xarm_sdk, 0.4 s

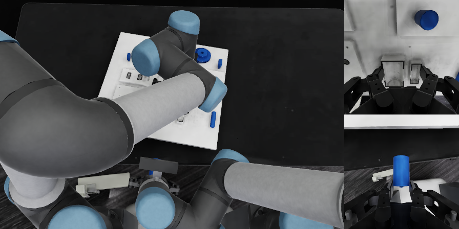R 138 89 60, 35 4 -94, -15 -98 -10, 31. L 353 29 67, -41 9 -91, -21 -98 0, 69. Camera -11 56 971, 36 -2 -93, -3 -100 1
right.set_servo_cartesian([138.1, 89.4, 59.6, -174.2, -19.7, -10.7])
right.set_gripper_position(306)
left.set_servo_cartesian([353.2, 29.3, 67.4, -179.9, 25.0, -11.9])
left.set_gripper_position(686)

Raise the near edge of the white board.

right.set_servo_cartesian([138.0, 89.3, 59.3, -174.1, -19.7, -10.7])
right.set_gripper_position(0)
left.set_servo_cartesian([358.1, 27.8, 82.3, -180.5, 27.0, -12.1])
left.set_gripper_position(285)
